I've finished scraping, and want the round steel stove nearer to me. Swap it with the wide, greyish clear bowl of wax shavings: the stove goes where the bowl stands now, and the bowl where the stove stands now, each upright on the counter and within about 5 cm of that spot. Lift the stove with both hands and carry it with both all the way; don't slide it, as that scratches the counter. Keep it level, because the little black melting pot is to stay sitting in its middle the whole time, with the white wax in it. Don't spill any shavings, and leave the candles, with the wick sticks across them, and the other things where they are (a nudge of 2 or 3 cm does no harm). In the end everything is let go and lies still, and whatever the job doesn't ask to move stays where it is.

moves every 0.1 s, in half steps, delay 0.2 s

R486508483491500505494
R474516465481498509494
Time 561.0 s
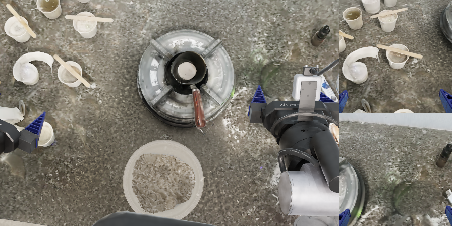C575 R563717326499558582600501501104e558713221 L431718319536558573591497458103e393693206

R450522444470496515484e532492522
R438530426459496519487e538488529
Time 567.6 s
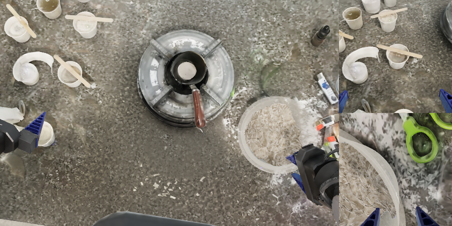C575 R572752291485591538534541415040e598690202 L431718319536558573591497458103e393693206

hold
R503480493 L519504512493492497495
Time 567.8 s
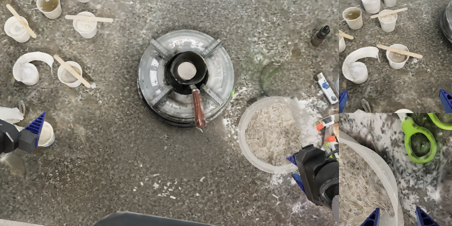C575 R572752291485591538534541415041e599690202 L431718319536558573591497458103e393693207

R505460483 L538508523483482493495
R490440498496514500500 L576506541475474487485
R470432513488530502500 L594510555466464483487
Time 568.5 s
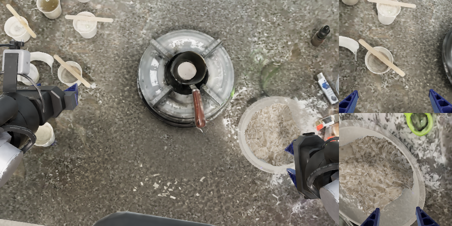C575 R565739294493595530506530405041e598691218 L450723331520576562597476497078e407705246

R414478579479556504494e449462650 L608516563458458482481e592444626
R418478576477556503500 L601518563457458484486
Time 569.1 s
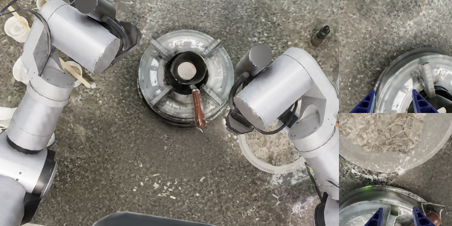C575 R538733318500600508444507417034e579683262 L484729351516594530578469555040e440690283

R480494522494516499500 L520508519487488499500
R493498506 L506502502
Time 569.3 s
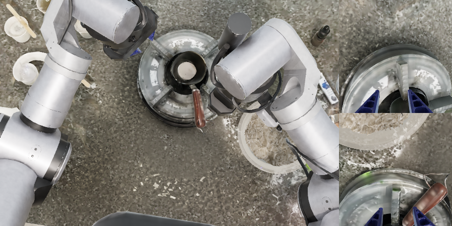C575 R532731323500600501432501426034e572678269 L492730355519596522569472567032e447681289

hold
hold
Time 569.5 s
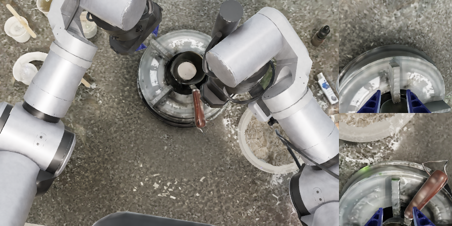C575 R530731325500600500430500429034e569677272 L494730357518597519567474570031e449677291

hold
hold
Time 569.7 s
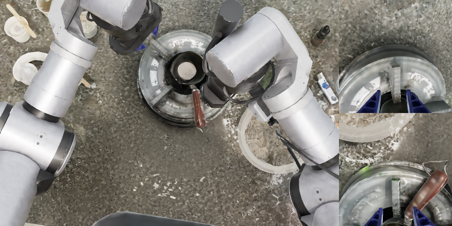C575 R530731325500600500430500429034e569677272 L494730357518597519567474570031e449676291

R502514501 L506514502
R502528501 L511528505
R503548497 L510544507
R500558496e515504491 L511550509
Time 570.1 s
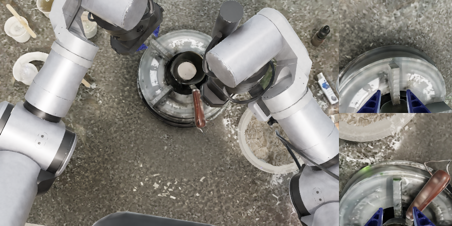C575 R531732325500600500429500429034e569677271 L494732357518597519567474570031e450676291

R499550493e517496496 L508544506
R505536498 L505534504e498492504
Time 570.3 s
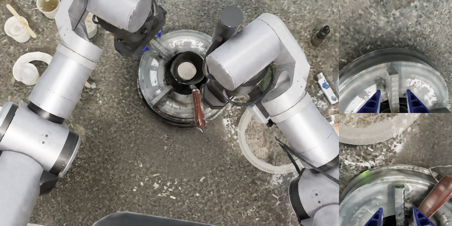C575 R530737325500600500429500429034e570678270 L496737358518596519567474570031e451676291

R500520500 L501520503e491494505
R499512497 L494510504
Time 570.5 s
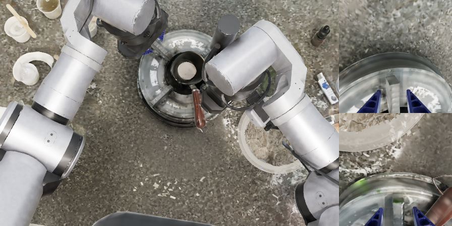C575 R531742325500600500429500429034e571678270 L497741358519597518567474570031e452676291

R497506497500500500466e507490503 L500502504502498501469
R497504497500500500466e507490503 L499500502500500500469
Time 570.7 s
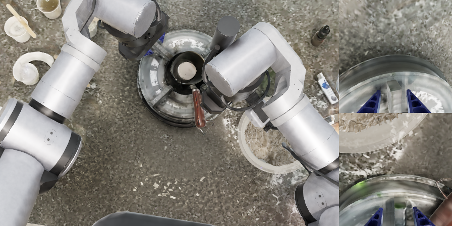C575 R531744325500600500429500429034e571678270 L497743359518597518567474570031e452675291

R502498501500498500481 L500500500500500500484
R499498502500500500489 L500500500500500500485
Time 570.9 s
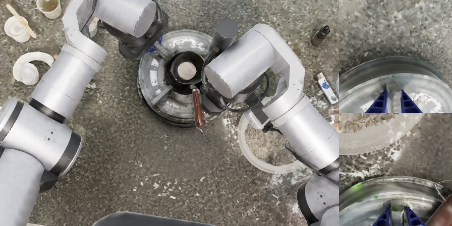C575 R531745325500600500429500430015e572678270 L497743359518597519567474570016e452675291

R499498502500500500489 L500500500500500500485
R499498502500500500489
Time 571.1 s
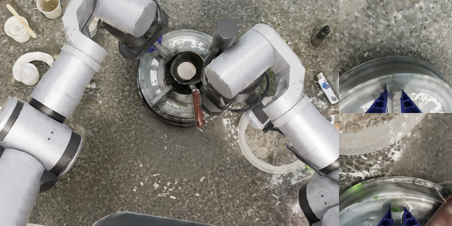C575 R531745325500600500429500429011e572677270 L497743359518597519567474570016e452675291

R499492502 L500494500
R499484502 L500486500
R499474502 L502474501
